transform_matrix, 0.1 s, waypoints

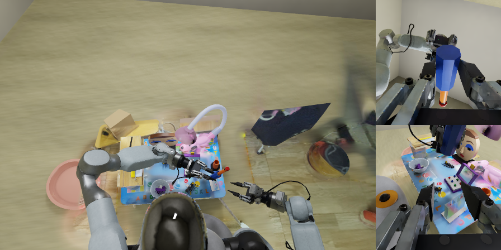R 251 -239 229, 43 82 -37, 89 -46 0, 37. L 300 -165 250, -49 -87 2, 85 -49 -20, 28. Camera 42 -32 1288, 47 -2 -88, -7 -100 -1
right matrix: 0.171 0.886 0.430 0.251 0.329 -0.463 0.823 -0.239 0.929 0.001 -0.371 0.229; gripper: 0.037
left matrix: -0.189 0.849 -0.493 0.300 0.080 -0.487 -0.870 -0.165 -0.979 -0.204 0.024 0.250; gripper: 0.028

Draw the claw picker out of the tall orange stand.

right matrix: 0.172 0.886 0.430 0.251 0.329 -0.463 0.823 -0.239 0.929 0.000 -0.371 0.229; gripper: 0.036
left matrix: -0.140 0.851 -0.506 0.301 0.094 -0.497 -0.863 -0.159 -0.986 -0.168 -0.011 0.241; gripper: 0.000
